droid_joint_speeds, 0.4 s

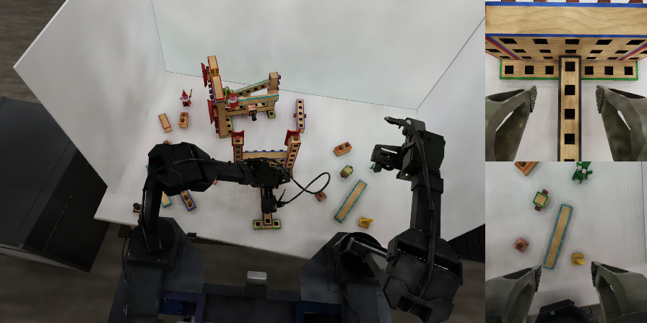R joints -21 -33 40 1 70 -4, 219 -362 266, 18 -7 -98, -30 -95 1, 55. L joints -63 18 28 45 40 76, 275 -19 97, 50 5 -86, 11 -99 1, 61. Camera -197 31 996, 50 3 -87, 7 -100 1

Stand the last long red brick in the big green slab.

[0.00, 0.00, 0.00, 0.00, 0.00, 0.00, 0.18, 0.03, 0.06, -0.02, 0.02, -0.04, -0.01, 0.10]
